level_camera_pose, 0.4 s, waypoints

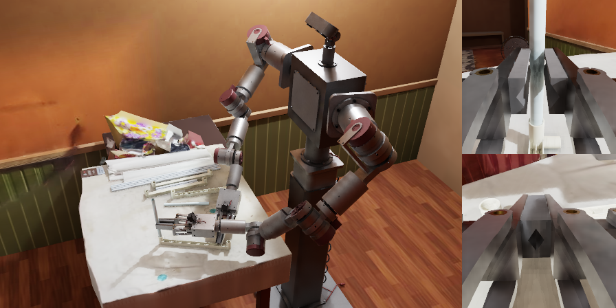R -42 1290 1324, -21 45 -87, -97 1 24, 0. L -255 1224 1340, -100 3 9, 9 -1 100, 11. Camera 1321, 0 56 83, 100 0 0
R490823581479545413403501524000 L436806585400503509509499600011

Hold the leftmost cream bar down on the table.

R490823581479546414403501525000 L437808584401505510510499600000
